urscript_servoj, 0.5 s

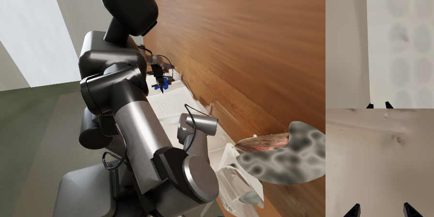R joints -20 -75 41 -131 125 -54 139, 280 -173 138, 23 36 -91, 22 -93 -31, 38. L joints -40 52 -23 -15 -90 -68 -41, 344 504 27, 17 -25 -95, -1 -97 25, 9. Camera 0 -574 752, 24 74 -63, 95 -31 0
servoj([-0.3508, -1.3085, 0.7173, -2.2950, 2.1808, -0.9497, 2.4308]) # right
rq_move(159) # right
servoj([-0.6944, 0.9081, -0.3969, -0.2564, -1.5690, -1.1895, -0.7134]) # left
rq_move(233) # left

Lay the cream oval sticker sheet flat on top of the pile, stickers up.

rq_move(156) # right
servoj([-0.7039, 0.9040, -0.3981, -0.2436, -1.5704, -1.1910, -0.7049]) # left
rq_move(167) # left
